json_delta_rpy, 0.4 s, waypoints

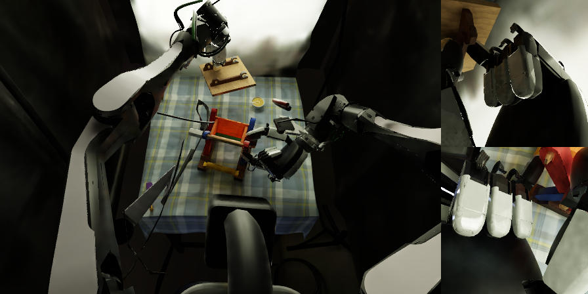R 365 -39 116, 50 77 -40, 79 -21 58, 31, tips 45 101 68, 46 44 73, 24 75 6, 38 73 -9, 50 73 -26. L 623 51 149, -1 -58 -82, 92 31 -24, 5, tips 39 -87 68, 39 -55 70, 23 -73 11, 38 -73 -4, 48 -73 -18. Camera -12 25 755, 50 1 -86, 3 -100 1

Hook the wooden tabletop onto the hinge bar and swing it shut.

{"right": {"position": {"x": -23.6, "y": -37.1, "z": 26.7}, "rotation": {"roll": -2.1, "pitch": -4.4, "yaw": 1.6}, "grip": 0.38, "thumb": {"thumb_x": 0.0, "thumb_y": -0.6, "thumb_z": -0.1}, "index": {"index_x": 0.0, "index_y": 0.5, "index_z": -0.1}}, "left": {"position": {"x": -59.6, "y": -36.4, "z": 39.2}, "rotation": {"roll": -6.8, "pitch": 11.2, "yaw": 2.4}, "grip": 0.00, "middle": {"middle_x": 0.1, "middle_y": 0.0, "middle_z": 0.1}}}
